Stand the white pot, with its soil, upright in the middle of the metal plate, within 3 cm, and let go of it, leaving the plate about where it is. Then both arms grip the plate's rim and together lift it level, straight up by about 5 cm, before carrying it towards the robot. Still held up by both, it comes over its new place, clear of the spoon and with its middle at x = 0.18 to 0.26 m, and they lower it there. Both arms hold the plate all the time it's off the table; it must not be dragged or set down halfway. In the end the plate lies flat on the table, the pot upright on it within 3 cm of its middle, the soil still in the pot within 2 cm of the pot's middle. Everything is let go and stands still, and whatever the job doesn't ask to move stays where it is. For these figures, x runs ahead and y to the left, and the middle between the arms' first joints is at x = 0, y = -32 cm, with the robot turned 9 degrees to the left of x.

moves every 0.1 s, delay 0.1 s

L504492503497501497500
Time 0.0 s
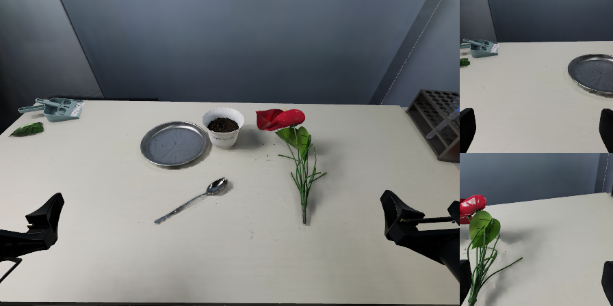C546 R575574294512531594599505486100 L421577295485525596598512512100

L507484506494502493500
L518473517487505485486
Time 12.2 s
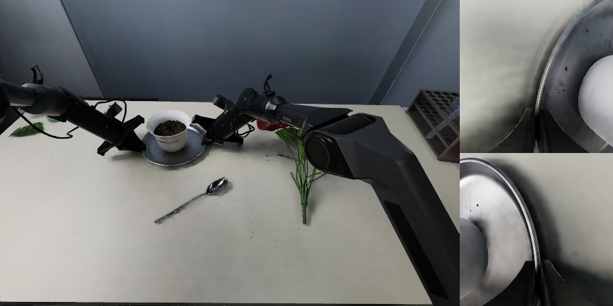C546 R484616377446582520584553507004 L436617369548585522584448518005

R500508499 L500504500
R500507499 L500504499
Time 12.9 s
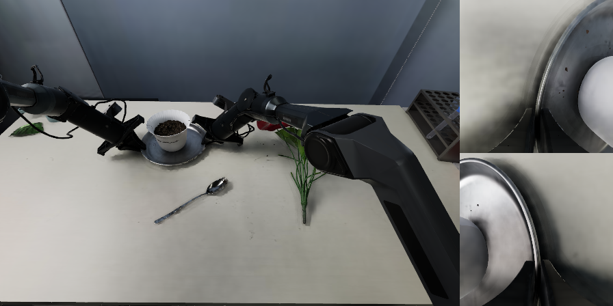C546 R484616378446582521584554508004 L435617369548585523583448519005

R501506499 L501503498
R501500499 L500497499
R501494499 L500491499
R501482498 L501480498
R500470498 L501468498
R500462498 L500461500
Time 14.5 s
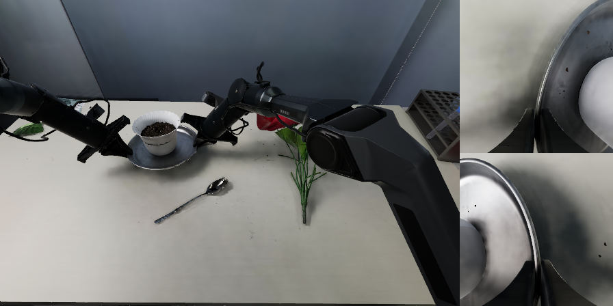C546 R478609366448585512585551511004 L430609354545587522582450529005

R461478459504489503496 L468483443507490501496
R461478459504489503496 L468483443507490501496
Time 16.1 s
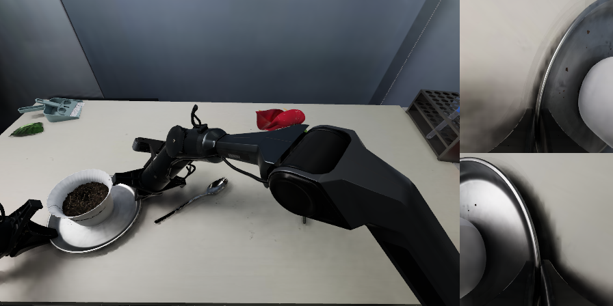C546 R448617329444583498575552541004 L406617302533585541569449551005

L499501502
hold
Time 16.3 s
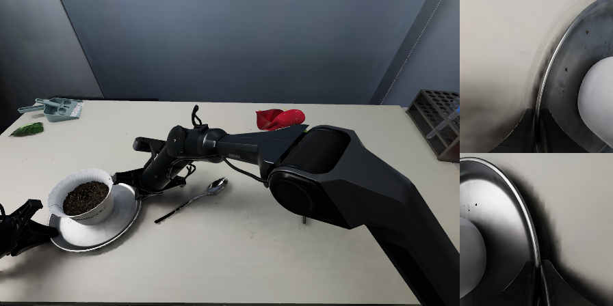C546 R448617329444583498575552541004 L406617302534585541569448551005

hold
hold
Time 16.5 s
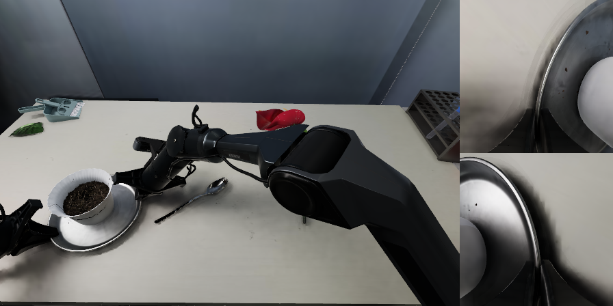C546 R448617329444583498575552541004 L406617302534585542569448551005

hold
R500498499499500500514 L500500500500500500514
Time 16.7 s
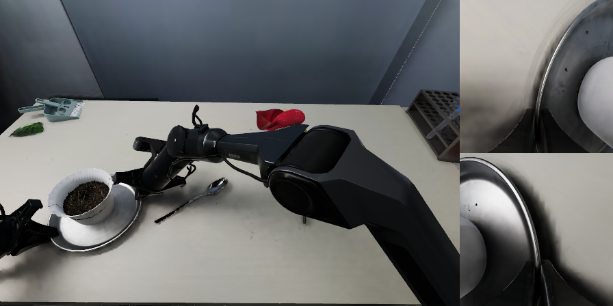C546 R448617329444583498575552541004 L406617302534585542569448551005

R500497499499500500509 L500499500500500500509
R501494499499500500519 L499495499500500500519
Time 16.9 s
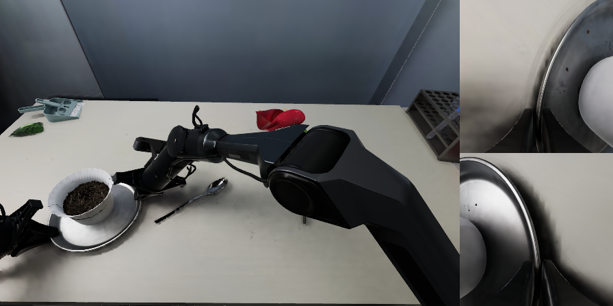C546 R447616329443582498575553540011 L407617302534584542569448551011

R503492500501499500513 L498492498500500500513
R509486500501498499511 L493486495500499501511
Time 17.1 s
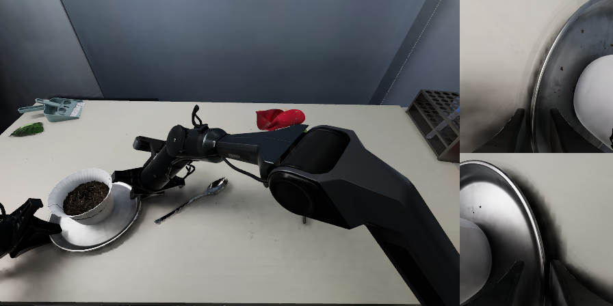C546 R447616329442582497575554538022 L407616302535584542568446550022

R515482500 L489481491
R522473500 L486473488
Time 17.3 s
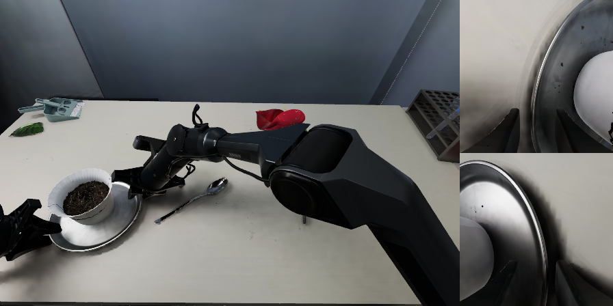C546 R448615328443582497575554537029 L407615301534585541569448551029

R525465502503498500500 L485465488
R522464503504498500500 L487466490
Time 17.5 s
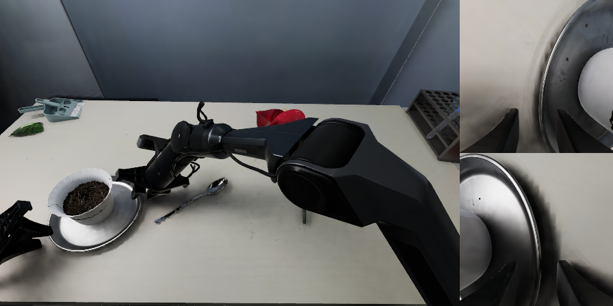C546 R451613327444583495576554536030 L404612298533585540569449551029

R518468504504498501500 L490471491
R511478503503498501500 L495480495
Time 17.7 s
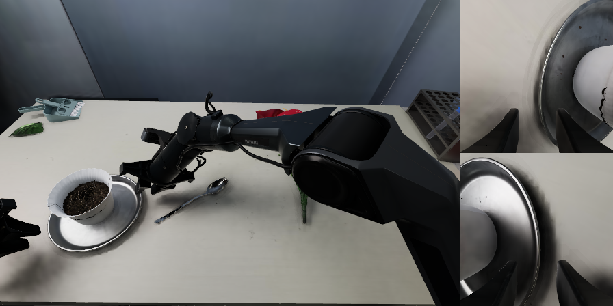C546 R454608328443582496576554537030 L402608296533585541569449551029

R508485502503497500500 L497486498
R505489502503498500500 L498489501
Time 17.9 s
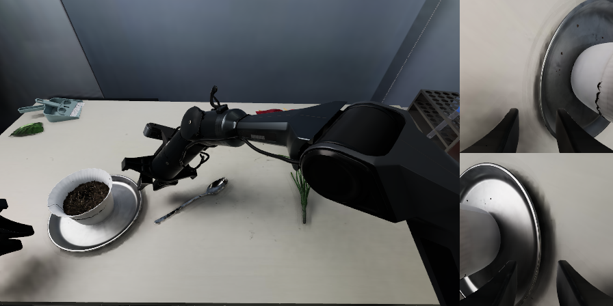C546 R455606328443582497576554537030 L401606295533585540569449551029

R503490501503498500500 L498490502
R503489502503498500500 L498490502
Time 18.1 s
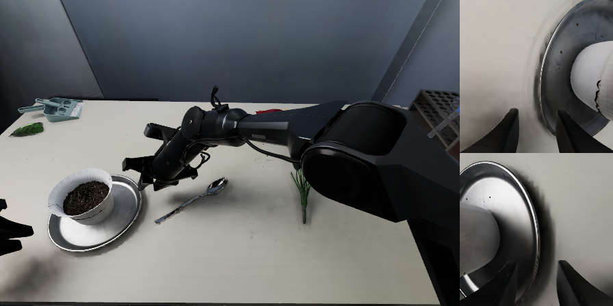C546 R456606328443582496576554537030 L402606295534585540569449551029

R502489502503498500500 L498491502
R502491502503498500500 L499493501
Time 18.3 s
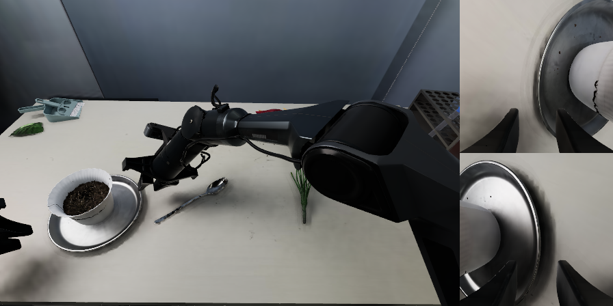C546 R456605328443582496576554537030 L401605295534585541569448551029

R502494502503498500500 L499496501
R502498502 L499498500
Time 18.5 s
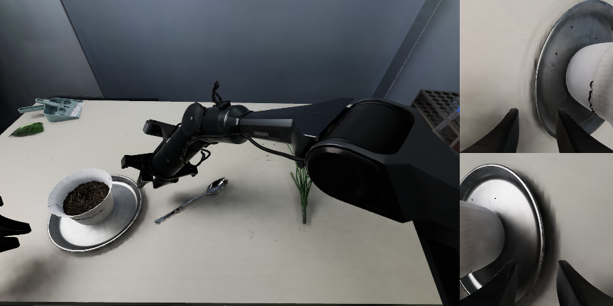C546 R456604328443582497575554538030 L401604295534585541569448551029

hold
hold
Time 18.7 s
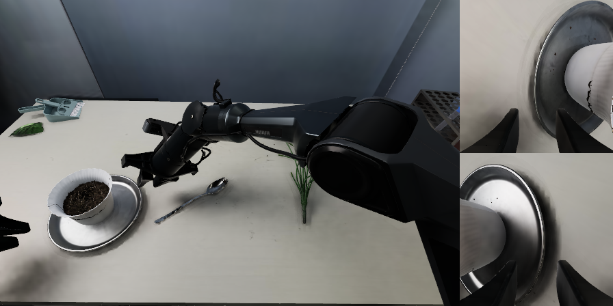C546 R456603328443582497575553540030 L401604296534584542569448551029

hold
hold
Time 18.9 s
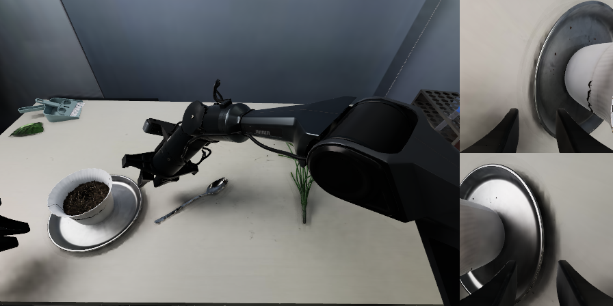C546 R456603328443582497575553540030 L401604295534584542569448551029

hold
hold
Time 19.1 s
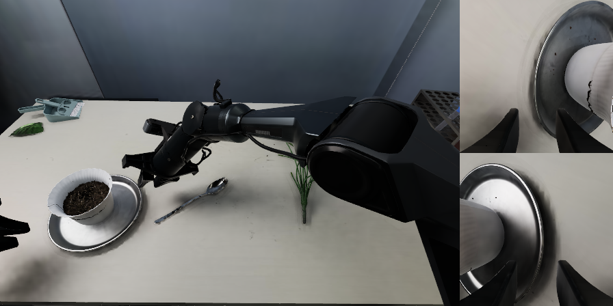C546 R456603328443582497575553540030 L401604295534584542569448551029

hold
hold
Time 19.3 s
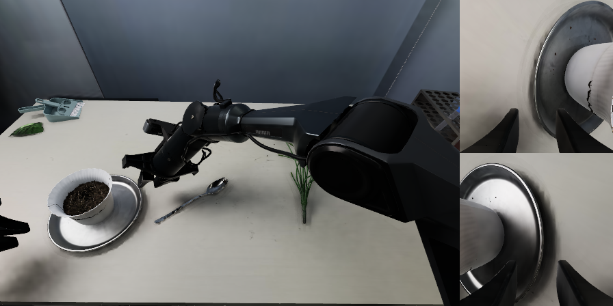C546 R456603328443582497575553540030 L401604295534584542569448551029

hold
hold
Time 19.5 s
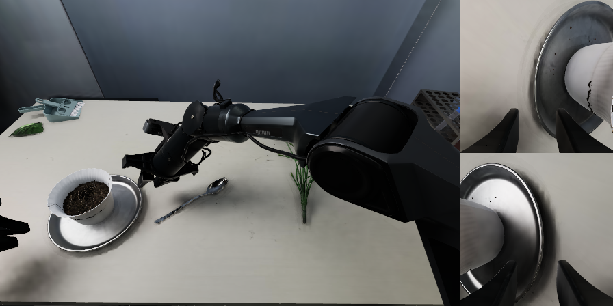C546 R456603328443582497575553540030 L401604295534584542569448551029

hold
hold
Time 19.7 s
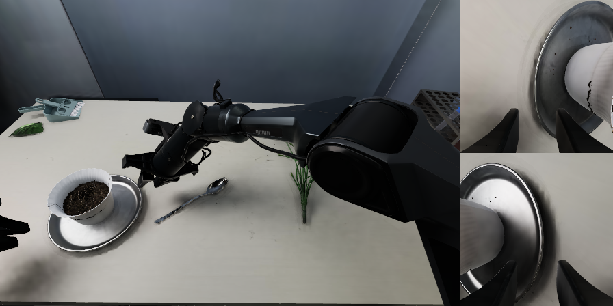C546 R456603328443582497575553540030 L401604295534584542569448551029

hold
hold
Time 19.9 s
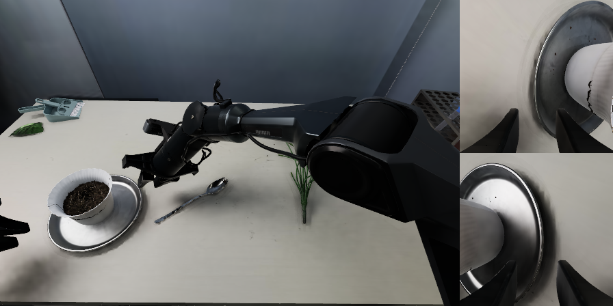C546 R456603328443582497575553540030 L401604295534584542569448551029

done
